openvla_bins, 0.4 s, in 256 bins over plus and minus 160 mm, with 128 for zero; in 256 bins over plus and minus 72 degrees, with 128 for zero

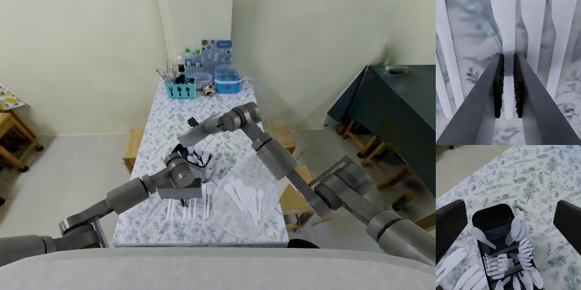R -122 -46 859, -51 7 86, 71 -53 46, 78. L -145 257 910, 0 66 76, 100 -2 2, 8. Base. Head 0 49. Camera 868, 0 -66 -76

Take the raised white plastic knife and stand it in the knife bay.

127 136 117 118 125 138 78 124 116 98 146 134 129 0 128 128 128 128 128
